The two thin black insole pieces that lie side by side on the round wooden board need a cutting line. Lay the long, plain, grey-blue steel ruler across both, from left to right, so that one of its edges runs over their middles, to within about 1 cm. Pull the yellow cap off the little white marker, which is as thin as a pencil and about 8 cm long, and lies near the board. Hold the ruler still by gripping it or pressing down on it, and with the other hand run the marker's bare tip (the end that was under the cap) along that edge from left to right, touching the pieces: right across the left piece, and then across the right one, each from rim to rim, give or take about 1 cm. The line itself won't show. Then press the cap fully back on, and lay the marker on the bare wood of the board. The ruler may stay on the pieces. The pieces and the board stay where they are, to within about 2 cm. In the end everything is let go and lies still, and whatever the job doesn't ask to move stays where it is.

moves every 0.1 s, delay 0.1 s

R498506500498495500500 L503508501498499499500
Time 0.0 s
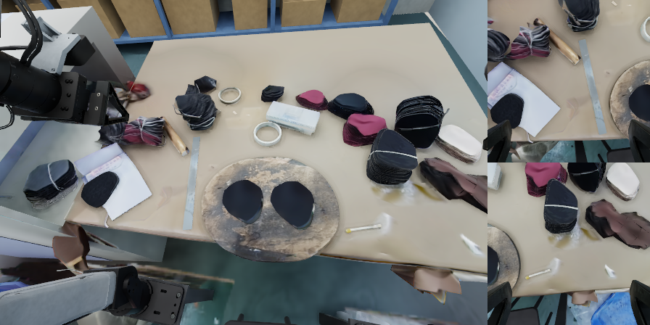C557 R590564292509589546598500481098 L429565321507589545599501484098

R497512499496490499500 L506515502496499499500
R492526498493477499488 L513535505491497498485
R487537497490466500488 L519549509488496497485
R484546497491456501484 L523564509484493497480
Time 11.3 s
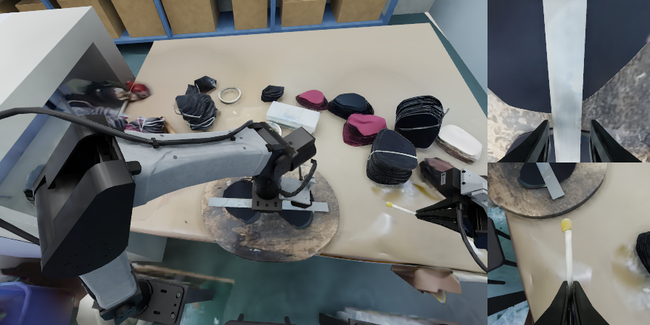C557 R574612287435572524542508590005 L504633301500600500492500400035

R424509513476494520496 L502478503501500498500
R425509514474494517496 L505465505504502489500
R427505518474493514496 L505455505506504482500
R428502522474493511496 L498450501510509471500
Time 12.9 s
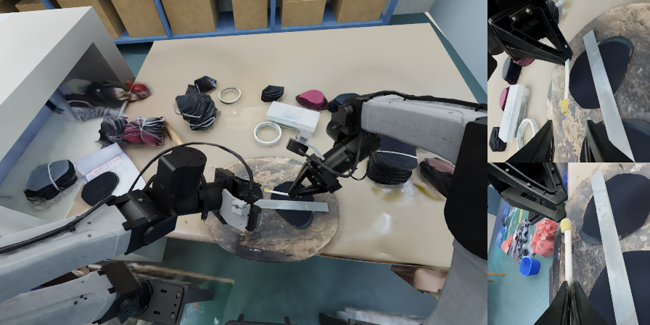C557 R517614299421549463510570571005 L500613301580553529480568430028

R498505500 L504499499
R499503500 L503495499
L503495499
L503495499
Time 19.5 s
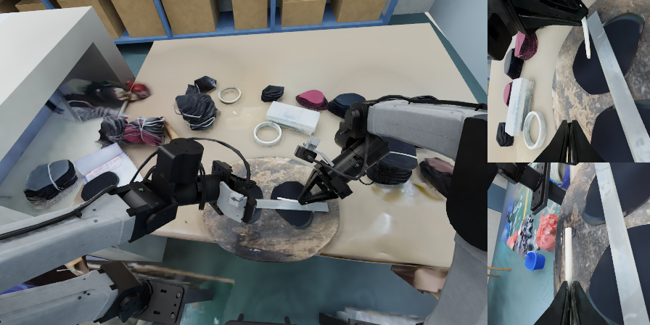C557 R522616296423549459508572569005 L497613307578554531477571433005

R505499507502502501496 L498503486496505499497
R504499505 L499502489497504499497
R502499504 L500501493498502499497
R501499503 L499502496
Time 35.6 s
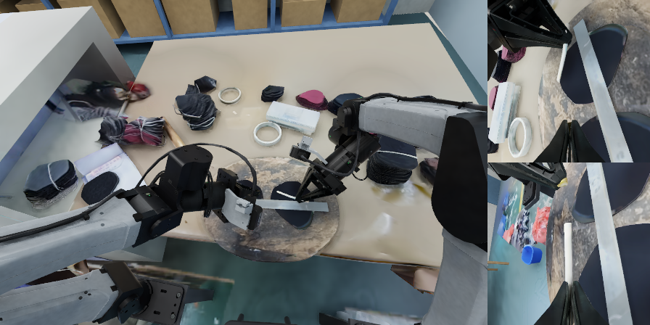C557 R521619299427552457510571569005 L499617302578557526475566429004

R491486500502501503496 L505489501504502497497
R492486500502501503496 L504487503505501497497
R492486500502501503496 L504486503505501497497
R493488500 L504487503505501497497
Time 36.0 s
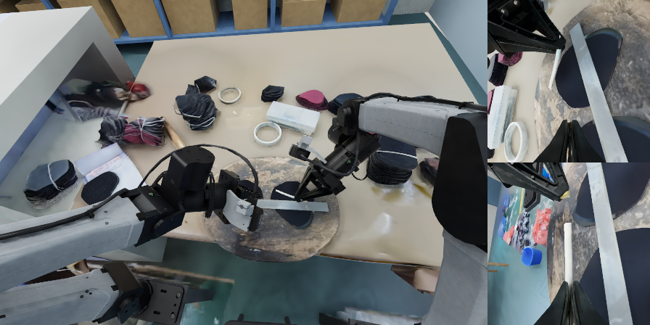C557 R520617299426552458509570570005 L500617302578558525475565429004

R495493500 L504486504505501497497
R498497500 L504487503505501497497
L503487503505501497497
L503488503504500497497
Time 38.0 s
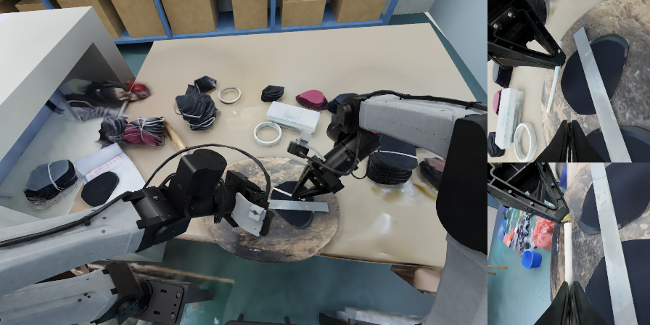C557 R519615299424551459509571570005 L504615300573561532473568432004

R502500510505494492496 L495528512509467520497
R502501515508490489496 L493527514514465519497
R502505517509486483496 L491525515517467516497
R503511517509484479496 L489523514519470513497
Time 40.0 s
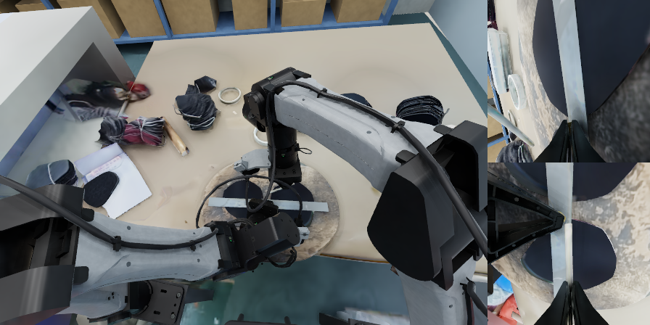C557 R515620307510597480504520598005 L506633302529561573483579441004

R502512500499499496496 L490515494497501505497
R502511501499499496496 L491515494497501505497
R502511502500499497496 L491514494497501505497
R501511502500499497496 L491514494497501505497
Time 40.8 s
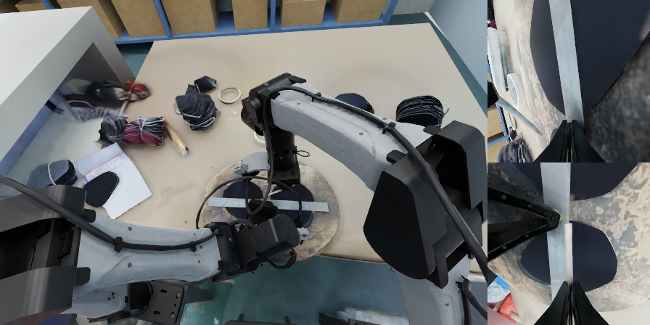C557 R516623307514597479504520598005 L506633302529561574483579441004

L492513496497501504497
L494511496497501503497
L494511496497501503497
L494511496497501503497
L494511496497501503497
L494511496497501503497
L494511496497501503497
L494511496497501503497
L494511496497501503497
L494511496497501503497
L494511496497501503497
L495507498498500502497
L497503499499500501497
L499497501501499499497
L501491504502498498497
L500490504502498498497
L500488503502499497497
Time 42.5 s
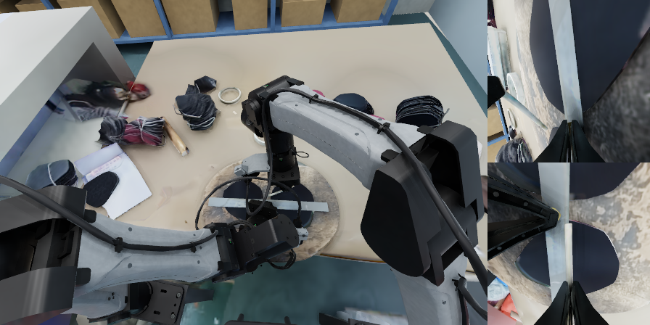C557 R516623307514597479504521598005 L505633302529561574483579441004

L498489502
L494490500501499499497
L493491499
L495491499501500499497
R501501500 L498491500
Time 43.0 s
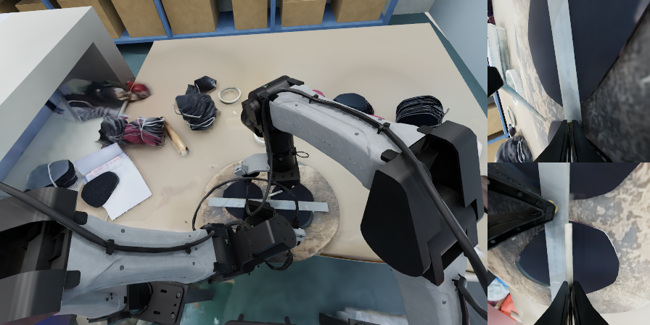C557 R516623307514597479504521598005 L503633301528562574483579441004

R502502501 L500491501
R504504501499500500496 L501493501
R506506500497500499496 L501494501
R506507499497499499496 L500498500
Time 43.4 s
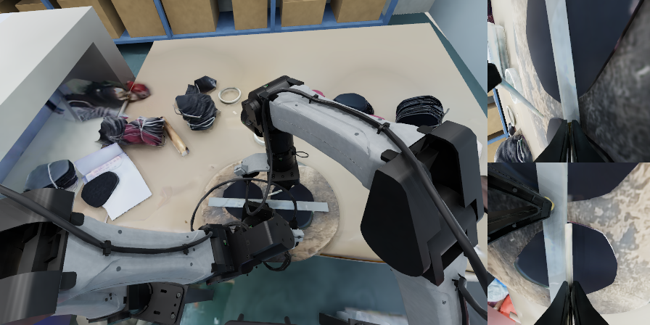C557 R516623307514597479504520598005 L503633301528562574483579441004

R506507501 L500502500500500499497
R506503501 L498505499499501501497
R506501500 L496509497497501502497
R506501500 L496510496497502503497
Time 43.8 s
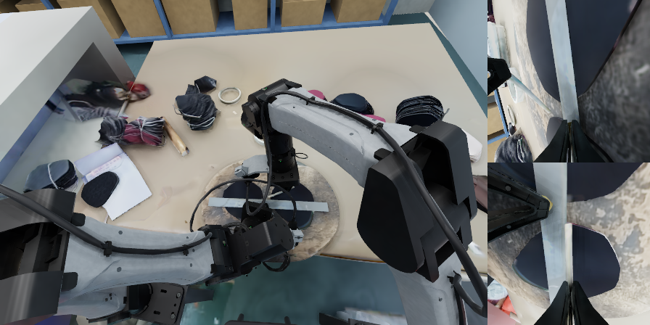C557 R516625307515596478505522598005 L503633301528561574483579441004

R505501500 L495512495496502503497
R505501500 L495512496496502503497
R504500501 L496511496497502503497
R502499501 L496511496497502503497
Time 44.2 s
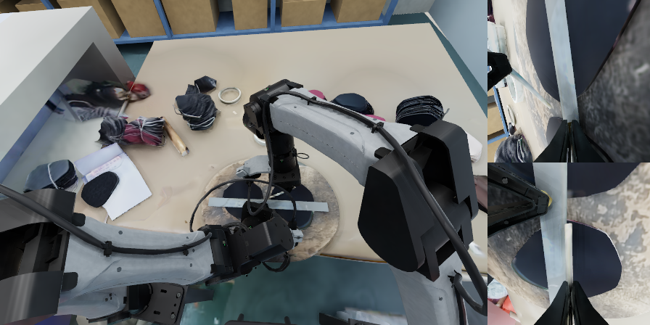C557 R517625307515596477504523597005 L502633301528561574483579441004

L496511496497502503497
L495511496497502503497
L495511496496502503497
L496511496496502503497
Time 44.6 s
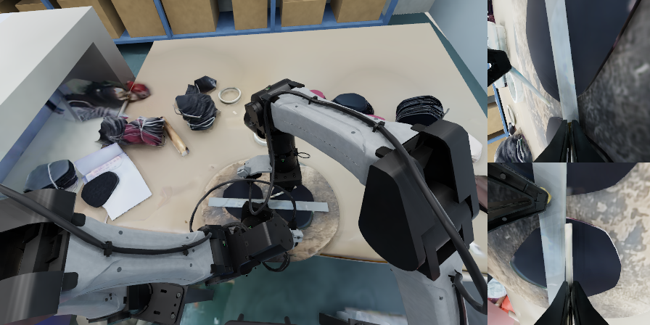C557 R517625307515596477504523597005 L502633301528561574483579441004

L496511496497502503497
L497511496497502503497
L496511496497502503497
L496511496496502503497
L496511496496502503497
L496511496496502503497
R501501500 L496511496497502503497
R502503501499501500496 L496511496497502503497
R504505500498501499496 L496511496497502503497
R506507500497501499496 L496511496496502503497
R506509500497500499496 L495511496496502503497
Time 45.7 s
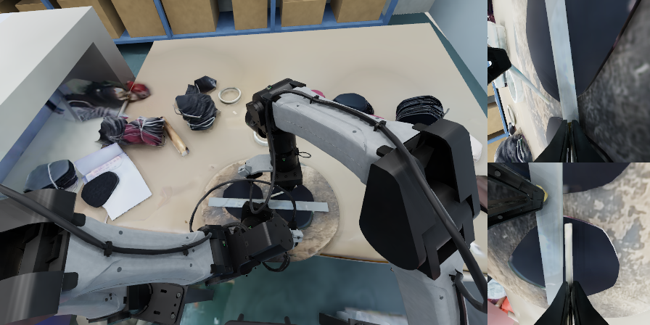C557 R518626308514596477505523597005 L502633301528561574483579441004

R507510499496500499496 L496511496497502503497
R510509498496499499496 L496511496497502503497
R513508497495499499496 L496511496496502503497
R517507496495500499496 L496511496496502503497
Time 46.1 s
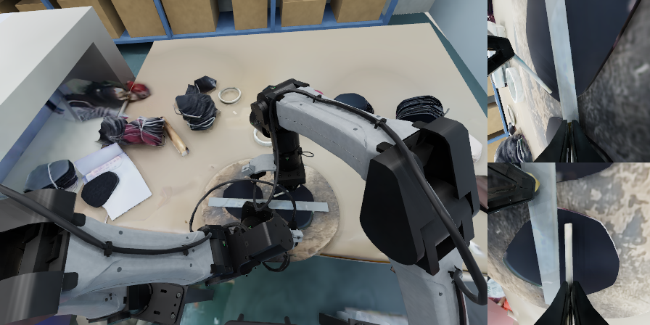C557 R521627308515596475505525597005 L502633301528561574483579441004

R520506496495500499497 L496511496497502503497
R523505496494500500496 L496511496497502503497
R526503496495499499496 L496511496496502503497
R530503495495499498496 L496511496496502503497
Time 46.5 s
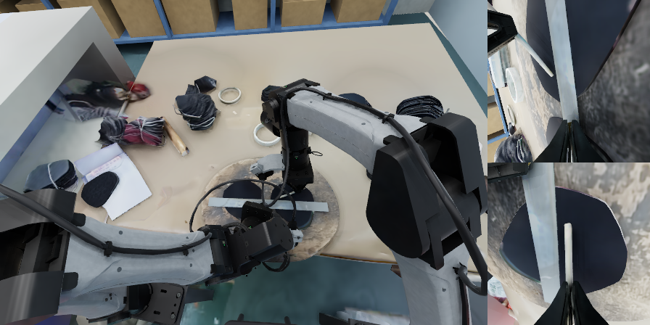C557 R525629308511594469506531595005 L502633301528561574483579441004

R532502496496499497496 L496511496497502503497
R533501496497498497496 L496511496497502503497
R533500497497498497496 L496511496496502503497
R533499498497498497496 L496511496496502503497
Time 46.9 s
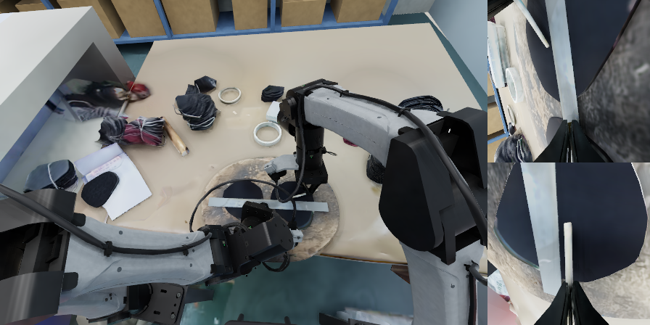C557 R533630306509593463507536593005 L502633301528561574483579441004

R532499498498498498496 L496511496497502503497
R533498497498498498496 L496511496497502503497
R532498497498498498496 L496511496496502503497
R528498498 L496511496496502503497
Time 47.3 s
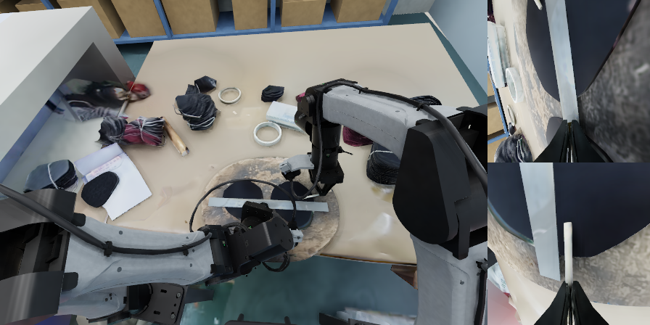C557 R542631306507591459507540591005 L502633301528561574483579441004

R524497498500498498496 L496511496497502503497
R517496499500498498496 L496511496497502503497
R512496500501498497496 L496511496496502503497
R508496500501498497496 L496511496496502503497
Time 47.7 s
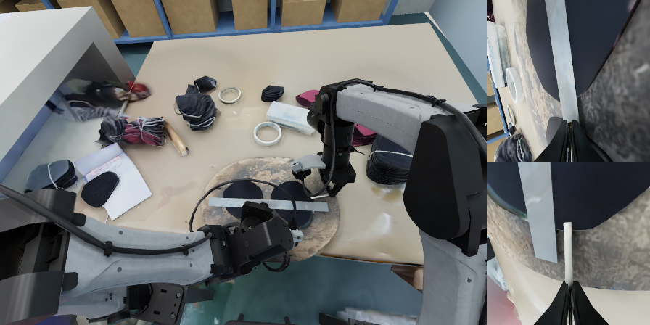C557 R546631306506591458507542591005 L502633301528561574483579441004

R506496499501498497496 L496511496497502503497
R506496499501498497496 L496511496497502503497
R506496499501498497496 L496511496496502503497
R505496499501498497496 L496511496496502503497
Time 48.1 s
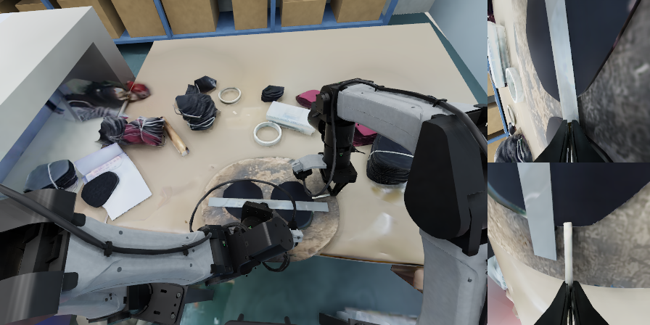C557 R548631306509590458507541591005 L502633301528561574483579441004

R502495500 L496511496497502503497
R499495500 L496511496497502503497
R498495500 L496511496496502503497
R498496499 L496511496496502503497
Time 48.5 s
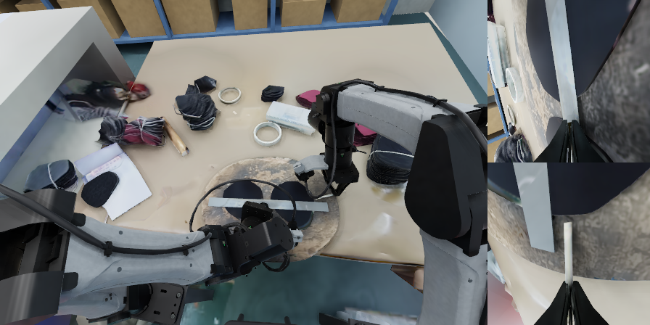C557 R549631306511591459507540591005 L502633301528561574483579441004

R498498499 L496511496497502503497
R498499499 L496511496497502503497
R498500499 L496511496496502503497
R498500499 L496511496496502503497
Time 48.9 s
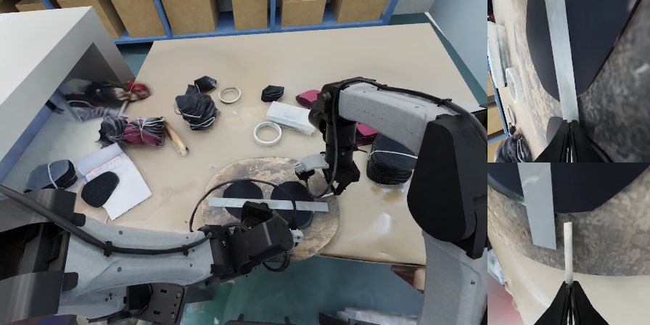C557 R549630306511591460506540591005 L502633301528561574483579441004

R498500500 L496511496497502503497
R498500500 L496511496497502503497
L496511496496502503497
L496511496496502503497
L496511496497502503497
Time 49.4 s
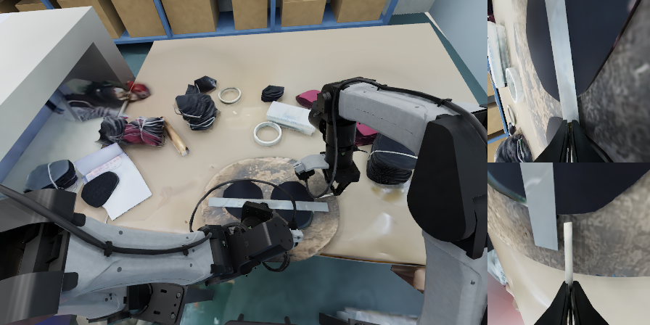C557 R548630306510591459507540591005 L502633301528561574483579441004

L496511496497502503497
R500497500 L496511496496502503497
R500494500 L496511496496502503497
R498488499500501502496 L498507497498501502497
R496482499500502503496 L499503499499501501497
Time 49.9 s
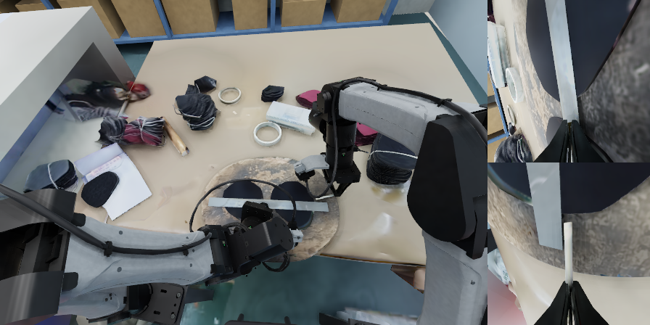C557 R548629304511589456507543590005 L502633301528561574483579441004

R487480495500507510497 L502495502500500499497
R479481493499512516497 L504488504502499497497
R471484486496518523496 L504477504502499497497
R467487478492522526496 L503467503501500497497
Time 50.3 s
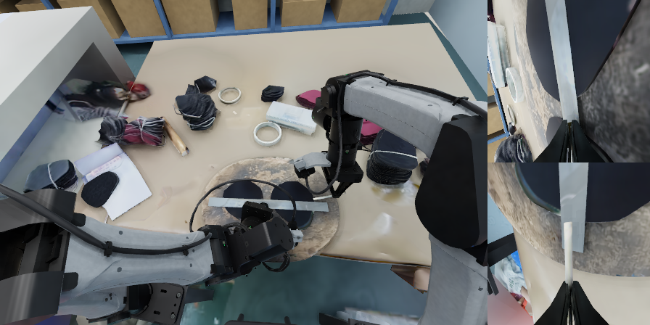C557 R544623301496589454508546588005 L502633301527562574482579441004

R463490474490524529497 L503460502495506496497
R459490475490526530496 L507455502490512493497
R459488479491525529496 L513451504486520487497
R459487482491524527497 L516451503485527483497
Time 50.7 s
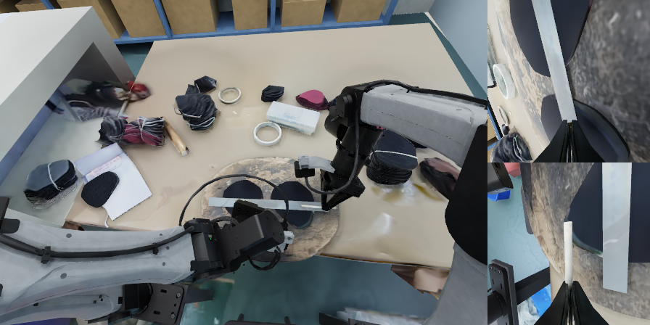C557 R534621291462578450512558580005 L496629299528573563474569432004

R463487491493519520496 L516454500487534480497
R466488498494515514497 L515457495490539478497
R474491503496510509496 L513461491496541476497
R480494502497506505497 L510465487500542475497
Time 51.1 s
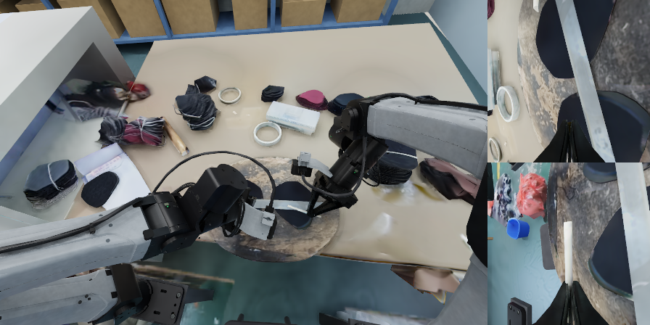C557 R525618289442567454514564576005 L495621301555574539468562428004

R486497501498503503496 L517468485504535478497
R491499501 L524469485506528481497
R494500502 L524473488507518486497
R495501502 L519479494506510491497
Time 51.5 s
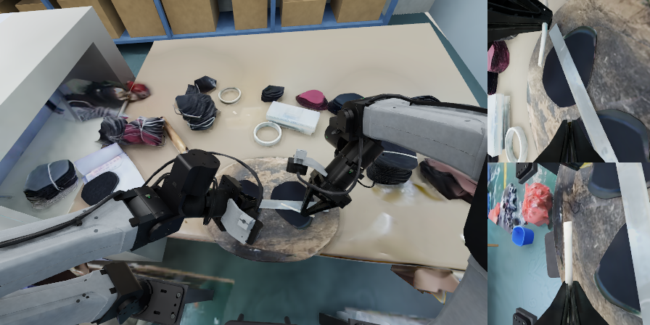C557 R523617289440565454514566574005 L500617296575563520461567437004

R495501502 L512485499505505495497
R496501502 L509485501505503496497
R496500501 L507483504506502495497
R498500501 L507483505506502495497
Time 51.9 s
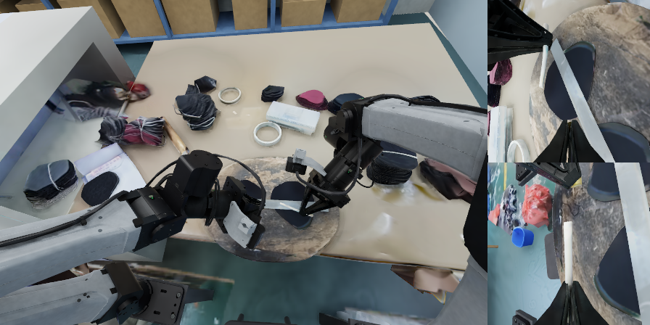C557 R522617290439565454514566574005 L501617295576562518459567438004

L507483505506502495497
L506484505505502496497
L505485504505501496497
L505486504504501497497
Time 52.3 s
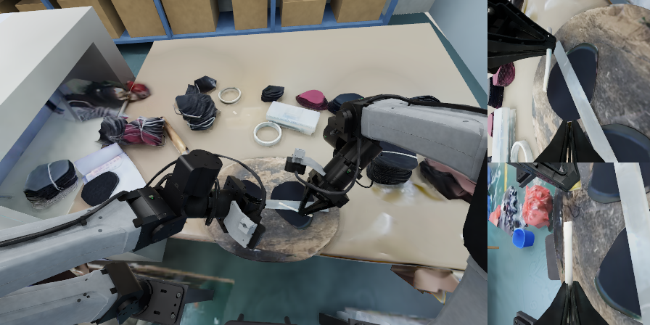C557 R522617290439565454514566574005 L502616295577561518460569439004

L504487504504500497497
L503488504503500497497
L503490504502500498497
L503493503
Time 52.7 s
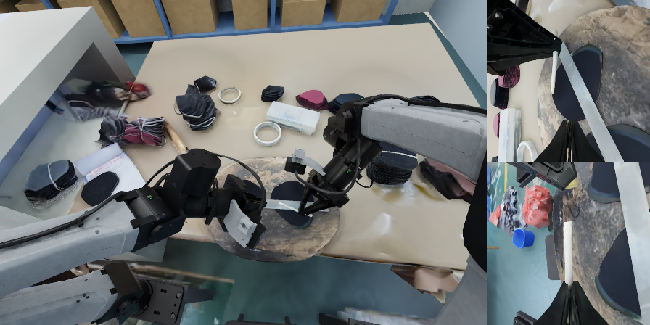C557 R522617290439565454514566574005 L503614296579559519461571442004

L501496502
hold
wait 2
L502497500501502504497
L505494500502504507497
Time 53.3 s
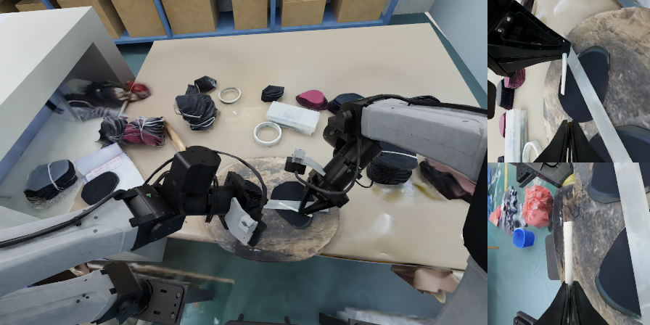C557 R522617290439565454514566574005 L503613296579559519461571442004

L506493502503504505497
L504499503503502503497
L500507501501500504497
L499510500499500504497
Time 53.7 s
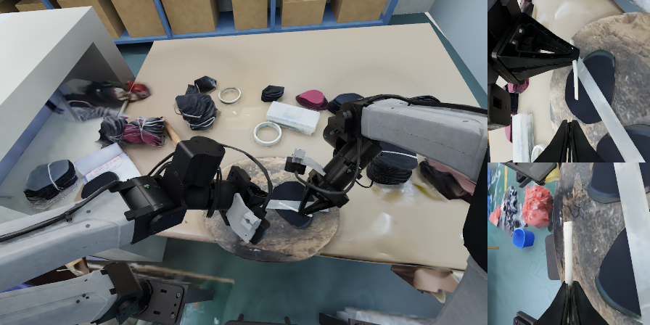C557 R522617290439565454514566574005 L505609296578560517457572446004

L499510501499499503497
L499509502499499503497
L499508501
L499505500
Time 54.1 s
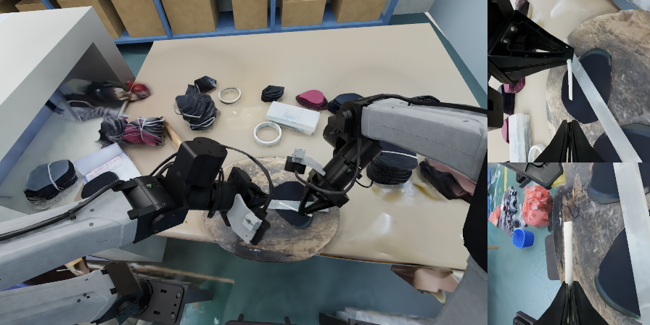C557 R522617290439565455514566574005 L504611296576562517455570445004

L499503500
hold
hold
L502502498
L505502497
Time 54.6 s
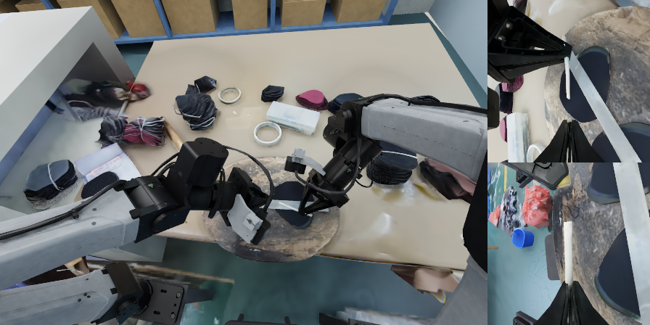C557 R522617290439565455514566574005 L505611296576563517455570445004

L507502497
L507501498
L506498500
L504496502
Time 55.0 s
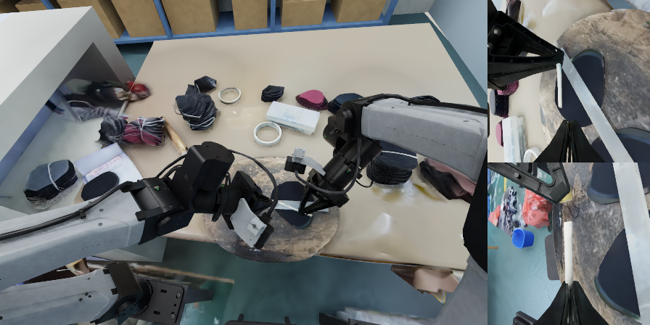C557 R522617290439565455514565574005 L506613295574565516452569445004

L504495502
L504495501
L504495501
L504494501
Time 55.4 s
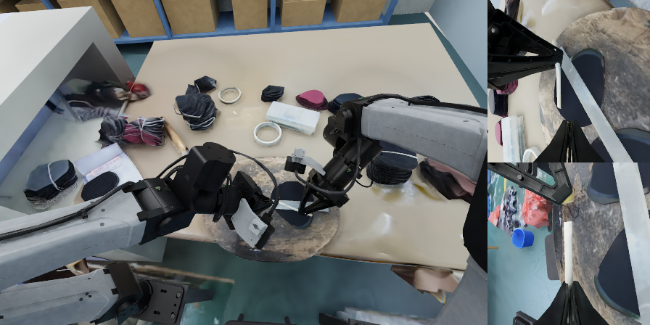C557 R522617290439565455514565574005 L506614295574565517453569445004

L504494501
L504494500
L503495500
L503495500
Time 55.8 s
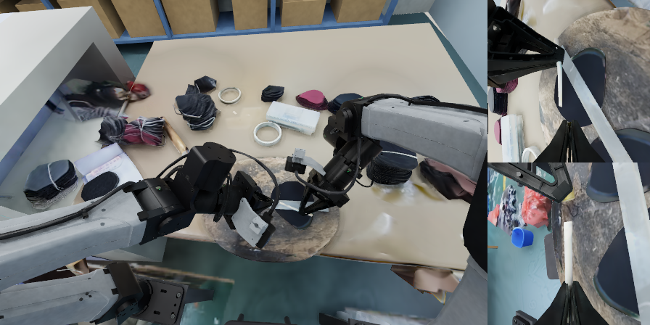C557 R522617290439565455515565574005 L506613295574565517454569444004

L503496500
R498500499 L502496500
R498500499 L502496499
R498500499 L502496499
R498500499 L502496499
R498500499 L502496499
R498500499 L502496499
R498500499 L502497499
L502497499
L502497500
L502497500
L502497500
L502497500
L501497500
L501497500
L498496501
L495496502
L492495504
L489494505
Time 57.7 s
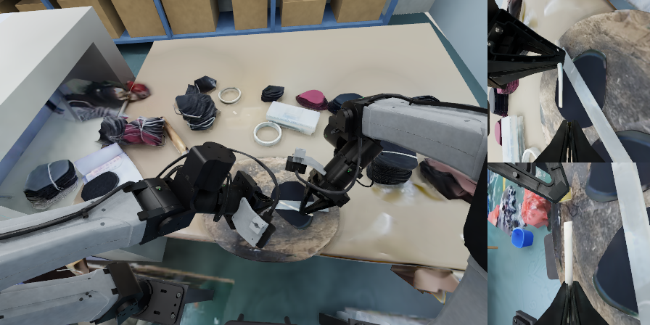C557 R522617290439565455515565574005 L506613295575564516454569444004

L490494506
L493494506501499502497
L494499504
R504500501 L490510502499498505497
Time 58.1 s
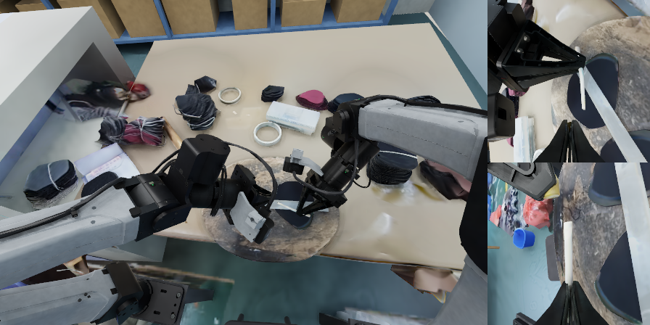C557 R520617289438564454513566574005 L508606297579559516457573446004

R506501501 L486518501498497507497
R506501501 L486518502498497507497
R505501500 L485518502498497508497
R504501500 L485518502498497508497
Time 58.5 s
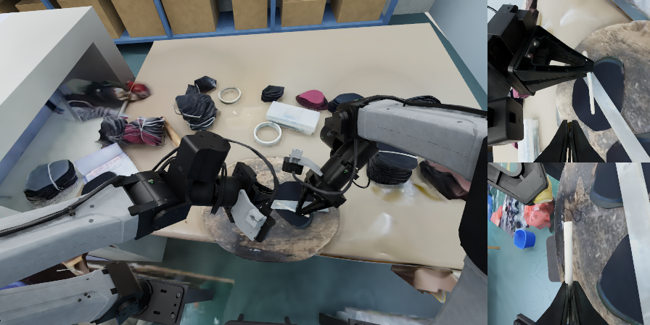C557 R520617289438564454513566574005 L507607296579560515456572446004

R504501500 L488515503500497506497
R504500500 L491512504500497504497
R503500500 L492511502500497504497
R502499500 L493511500499498503497
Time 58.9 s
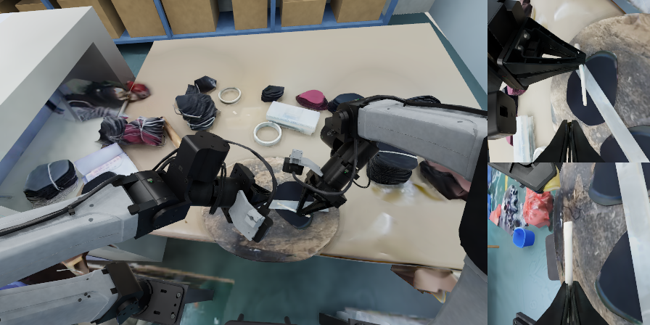C557 R521617290439565454514566574005 L506608297577562517455571446004

L495509499499499503497
L497505499
L499502499
hold
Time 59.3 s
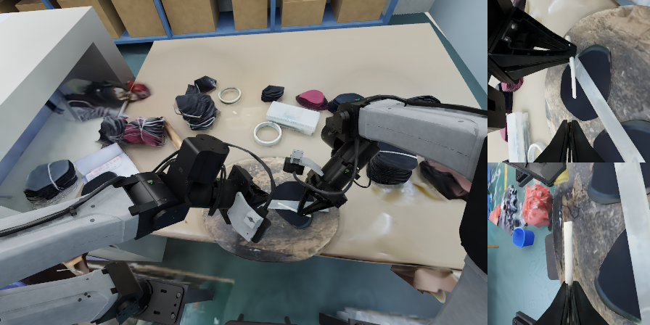C557 R521617290439565454514566574005 L504610297575564517454569445004

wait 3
L499503498500499498497
L499505497500498496497
L499503498500498497497
L501498499
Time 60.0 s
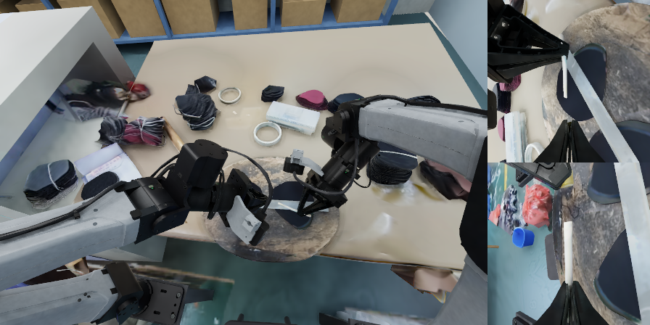C557 R521617290439565454514566574005 L503613296575563518454570445004

L502495501
L502495501
L503495500
L503495500
